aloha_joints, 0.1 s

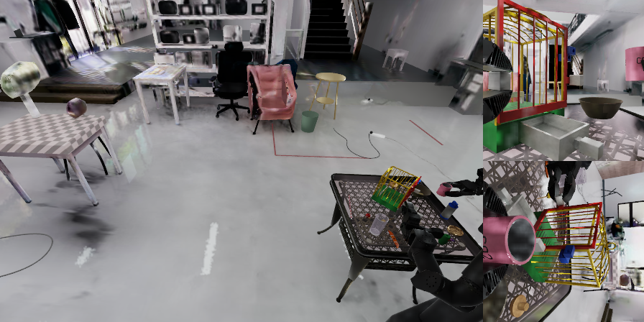R joints -7 -68 35 -92 -51 -17 47, 424 -238 130, 37 89 -28, 92 -39 -2, 50. L joints 9 36 -34 -110 -70 3 12, 414 40 100, 80 -60 0, 0 0 -100, 22. Camera -163 1197 1055, 77 -23 -59, -29 -96 0
[0.163, 0.620, -0.587, -1.917, -1.224, 0.046, 0.216, 0.23, -0.122, -1.194, 0.609, -1.610, -0.893, -0.299, 0.822, 0.53]

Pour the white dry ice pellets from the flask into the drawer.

[0.163, 0.620, -0.587, -1.917, -1.224, 0.046, 0.216, 0.00, 0.006, -1.372, 0.524, -1.904, -0.990, -0.196, 0.583, 0.08]
